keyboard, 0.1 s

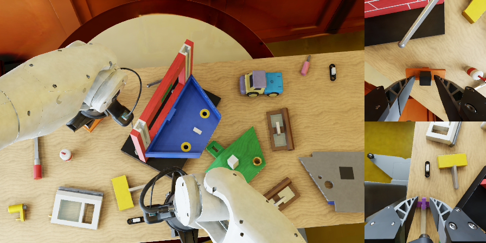R -14 975 96, -26 97 -4, -16 0 99, 25. L -177 947 318, -12 99 10, -60 0 -80, 42. Camera 1064, 0 96 29, 100 0 0

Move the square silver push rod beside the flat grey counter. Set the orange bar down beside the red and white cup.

R> x4 L> x5
